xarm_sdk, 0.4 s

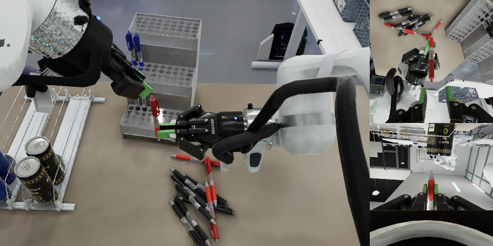R 424 39 199, -1 100 -6, -100 -1 -7, 10. L 417 71 339, 25 -52 -81, 90 44 0, 34. Camera 8 5 719, 65 -2 -76, 0 -100 2
right.set_servo_cartesian([424.4, 38.6, 199.4, -129.3, 84.8, -38.8])
right.set_gripper_position(94)
left.set_servo_cartesian([416.6, 71.0, 339.2, -179.9, 35.4, 116.2])
left.set_gripper_position(327)

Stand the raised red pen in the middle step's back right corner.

right.set_servo_cartesian([427.6, 41.1, 206.2, -214.6, 89.6, -124.4])
right.set_gripper_position(2)
left.set_servo_cartesian([414.3, 69.7, 340.6, -179.9, 35.5, 116.1])
left.set_gripper_position(328)
